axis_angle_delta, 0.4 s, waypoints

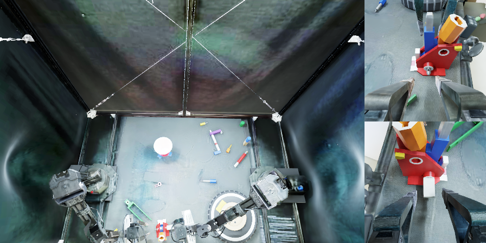R -218 44 48, -4 76 -65, 97 17 14, 36. L -228 176 59, 15 -81 -57, -98 -17 -1, 31. Camera -213 27 1238, 44 -1 -90, 1 -100 2

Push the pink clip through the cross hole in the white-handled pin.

right position: 0.0 -1.4 1.1; rotation: -0.62 -0.76 0.18 0.3; gripper: 3.6
left position: 8.7 -0.9 0.7; rotation: 0.91 0.32 0.26 27.2; gripper: 4.1
